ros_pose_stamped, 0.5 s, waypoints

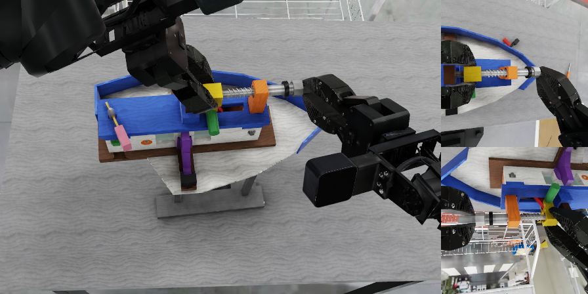R 492 -195 295, 79 33 -51, 53 4 85, 12. L 485 -51 293, 2 -50 -86, -100 -5 1, 24. Camera 153 3 867, 40 -10 -91, -6 -99 8
right_pose: {position: {x: 0.4920, y: -0.1954, z: 0.2948}, orientation: {x: 0.538, y: 0.682, z: 0.434, w: 0.239}}
right_gripper: {position: 0.0121}
left_pose: {position: {x: 0.4852, y: -0.0514, z: 0.2933}, orientation: {x: 0.699, y: -0.665, z: 0.187, w: 0.183}}
left_gripper: {position: 0.0237}

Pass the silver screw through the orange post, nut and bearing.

right_pose: {position: {x: 0.4913, y: -0.1846, z: 0.2951}, orientation: {x: 0.537, y: 0.682, z: 0.435, w: 0.239}}
right_gripper: {position: 0.0000}
left_pose: {position: {x: 0.4861, y: -0.0510, z: 0.2937}, orientation: {x: 0.700, y: -0.666, z: 0.186, w: 0.181}}
left_gripper: {position: 0.0000}
